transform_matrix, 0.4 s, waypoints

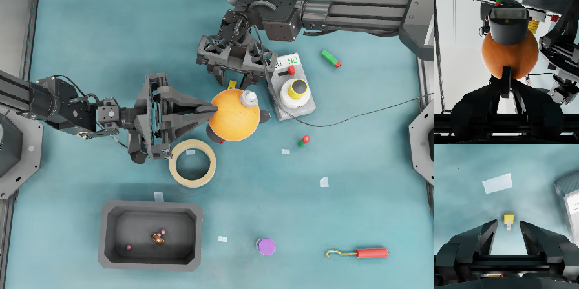R 144 -13 22, -21 6 -98, -26 -97 0, 33. L 40 46 144, 8 -100 -1, 97 8 -22, 10. Camera -151 35 781, 20 -2 -98, 0 -100 2
right matrix: 0.943 -0.261 -0.206 0.144 -0.255 -0.965 0.055 -0.013 -0.213 0.000 -0.977 0.022; gripper: 0.033
left matrix: -0.216 0.973 0.083 0.040 -0.005 0.084 -0.996 0.046 -0.976 -0.216 -0.013 0.144; gripper: 0.010

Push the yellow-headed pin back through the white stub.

right matrix: 0.941 -0.266 -0.207 0.146 -0.261 -0.964 0.056 -0.014 -0.215 0.001 -0.977 0.011; gripper: 0.032
left matrix: -0.217 0.973 0.084 0.040 -0.005 0.085 -0.996 0.046 -0.976 -0.217 -0.014 0.144; gripper: 0.000
